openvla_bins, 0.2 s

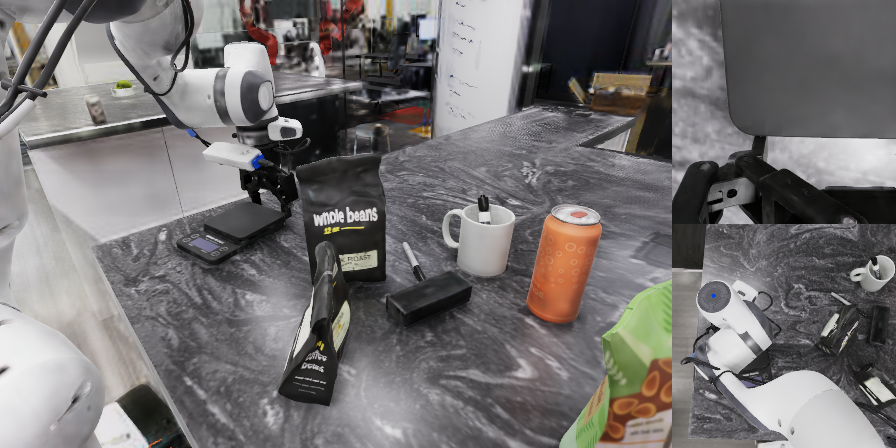R -143 -23 894, 7 88 47, -80 -24 56, 88. Camera 394, -4 -89 -46

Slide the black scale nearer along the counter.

125 130 125 127 129 128 254
